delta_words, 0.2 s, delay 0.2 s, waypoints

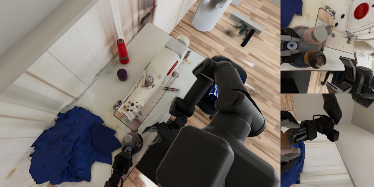R 32 781 -28, -88 -21 -43, -44 1 90, 59. L -60 841 -80, 27 75 61, 91 0 -40, 20. Camera 951, 0 97 26, 100 0 0

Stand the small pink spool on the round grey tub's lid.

R right 0 tipaway 0 open 1 L down 2 tipaway 0 open 10
